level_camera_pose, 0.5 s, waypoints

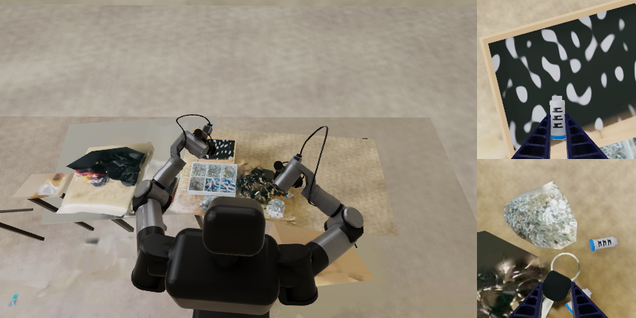R 258 1156 522, 21 90 39, 90 -2 -44, 26. L -143 1170 700, 16 87 47, 95 -1 -30, 15. Camera 1246, 1 87 48, 100 -1 0
R564789380521590539590498456026 L464792425516587547595499470015

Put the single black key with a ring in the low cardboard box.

R561787382520589540591498459000 L464795426516587546595499470000
